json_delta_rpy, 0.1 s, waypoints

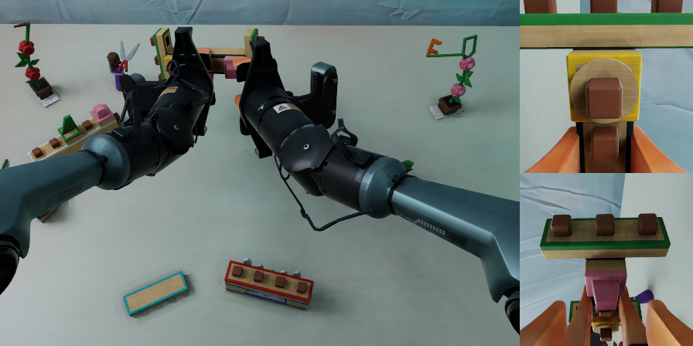R 413 -1 206, 84 34 -42, -43 -4 -90, 53. L 477 65 173, 90 -17 -39, 41 6 91, 31. Camera -11 -3 706, 48 -3 -88, -2 -100 2

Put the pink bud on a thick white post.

{"right": {"position": {"x": 4.6, "y": 1.4, "z": -0.8}, "rotation": {"roll": -0.5, "pitch": -0.7, "yaw": -0.6}, "grip": 0.54}, "left": {"position": {"x": 0.1, "y": -1.4, "z": -3.4}, "rotation": {"roll": 0.8, "pitch": 0.2, "yaw": -1.0}, "grip": 0.00}}
